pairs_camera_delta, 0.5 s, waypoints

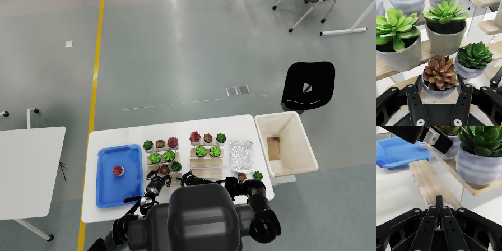R -60 326 1268, -86 -8 51, 32 -86 39, 0. L -142 266 1224, 27 -47 84, 95 28 -15, 60. Camera 1356, -1 -41 -91

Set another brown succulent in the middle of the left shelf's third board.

R: position x=+0 y=+1 z=+0 rotation rx=+0.2 ry=+0.2 rz=+0.1 | L: position x=-1 y=-4 z=+7 grip=+12
